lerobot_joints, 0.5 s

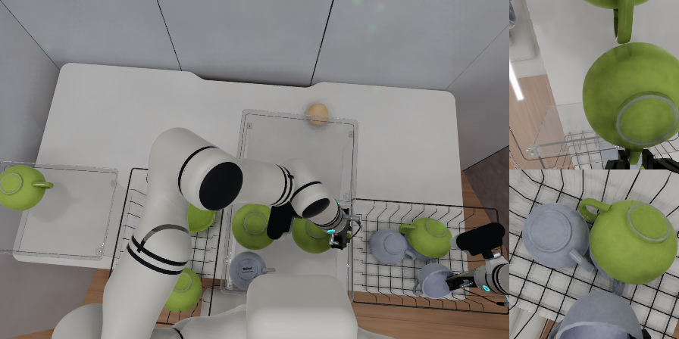R joints 34 35 4 110 -102 25 16, 162 -412 88, 1 -2 -100, 41 -91 2, 7. L joints -121 -93 9 -81 25 -20 -139, 234 -136 165, -6 -41 -91, 99 -14 0, 22. Camera 104 59 1032, 29 3 -96, 9 -100 0
{"right_j1.pos": 33.6, "right_j2.pos": 34.7, "right_j3.pos": 3.7, "right_j4.pos": 109.6, "right_j5.pos": -102.3, "right_j6.pos": 25.1, "right_j7.pos": 16.0, "right_grip.pos": 12, "left_j1.pos": -121.1, "left_j2.pos": -92.7, "left_j3.pos": 8.5, "left_j4.pos": -81.4, "left_j5.pos": 25.4, "left_j6.pos": -19.9, "left_j7.pos": -138.7, "left_grip.pos": 36}

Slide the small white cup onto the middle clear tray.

{"right_j1.pos": 36.8, "right_j2.pos": 25.5, "right_j3.pos": 8.9, "right_j4.pos": 111.2, "right_j5.pos": -69.9, "right_j6.pos": 30.5, "right_j7.pos": -13.9, "right_grip.pos": 0, "left_j1.pos": -125.1, "left_j2.pos": -86.7, "left_j3.pos": 7.2, "left_j4.pos": -84.6, "left_j5.pos": 23.3, "left_j6.pos": -23.7, "left_j7.pos": -139.5, "left_grip.pos": 39}
